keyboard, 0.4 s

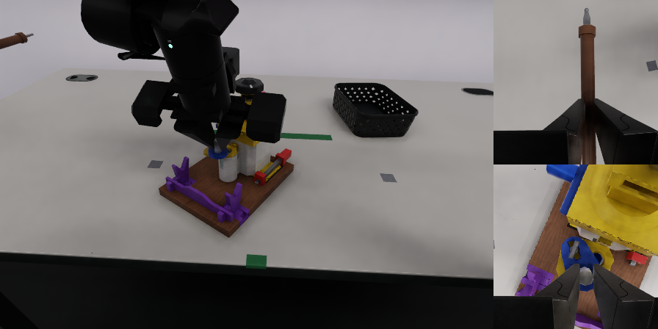R -38 212 334, 9 92 38, 97 0 -22, 14. L -354 88 369, 13 90 42, 96 0 -29, 11. Camera 301, 1 60 80, 100 -2 0

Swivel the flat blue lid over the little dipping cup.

R> d9 w5 q14 x1 L> x11
